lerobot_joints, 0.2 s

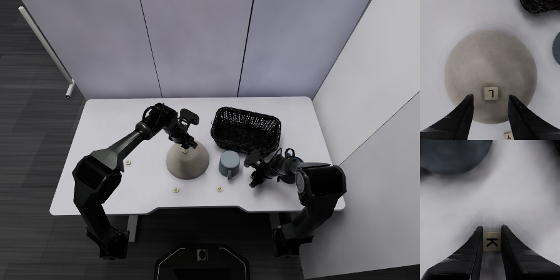R joints 9 97 -30 41 18 -80, 259 -226 13, 25 25 -94, 72 -69 1, 18. L joints -34 106 -88 0 65 4, 345 67 141, 16 -11 -98, -57 -82 0, 36. Camera -142 -29 946, 53 -1 -85, -1 -100 0
{"right_j1.pos": 9.1, "right_j2.pos": 96.7, "right_j3.pos": -30.3, "right_j4.pos": 41.4, "right_j5.pos": 17.9, "right_j6.pos": -79.7, "right_grip.pos": 18, "left_j1.pos": -33.9, "left_j2.pos": 105.9, "left_j3.pos": -88.1, "left_j4.pos": 0.3, "left_j5.pos": 64.6, "left_j6.pos": 4.3, "left_grip.pos": 36}

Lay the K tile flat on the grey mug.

{"right_j1.pos": 9.1, "right_j2.pos": 94.3, "right_j3.pos": -31.1, "right_j4.pos": 35.2, "right_j5.pos": 20.5, "right_j6.pos": -73.2, "right_grip.pos": 0, "left_j1.pos": -33.9, "left_j2.pos": 105.9, "left_j3.pos": -88.1, "left_j4.pos": 0.3, "left_j5.pos": 64.6, "left_j6.pos": 4.3, "left_grip.pos": 37}
